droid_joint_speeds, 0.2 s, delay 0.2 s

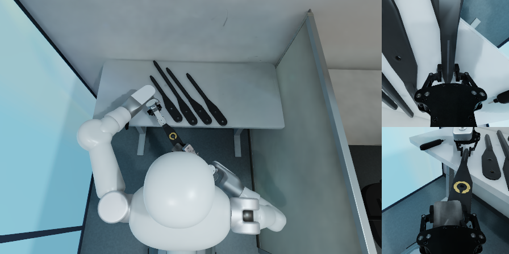R joints 2 37 -52 -119 27 23 -8, 333 48 22, 58 71 -39, 78 -63 0, 58. L joints -97 22 127 -58 -8 -22 -56, 563 201 17, 13 -4 -99, -57 81 -11, 24. Camera -4 -19 1202, 38 0 -93, 5 -100 2

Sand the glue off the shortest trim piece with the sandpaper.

[0.18, -0.03, 0.11, 0.18, 0.12, 0.02, 0.18, 0.43, -0.01, 0.00, 0.00, -0.01, 0.00, 0.01, 0.00, 0.84]
